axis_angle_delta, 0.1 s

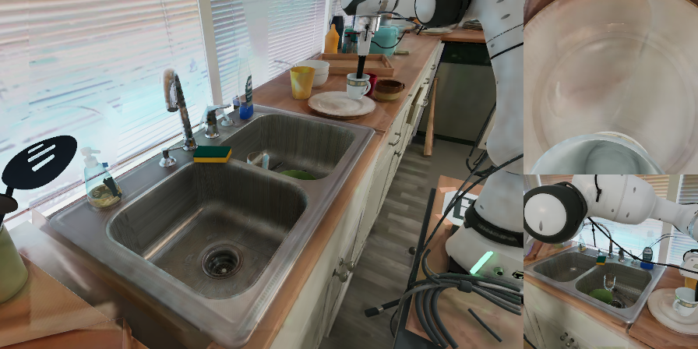R 478 -499 112, -3 14 -99, 26 -95 -15, 6. Camera 199 654 445, 45 -68 -58, -85 -53 -3

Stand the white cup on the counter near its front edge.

position: -0.4 -0.4 0.1; rotation: 0.12 0.88 0.46 0.2; gripper: 0.0
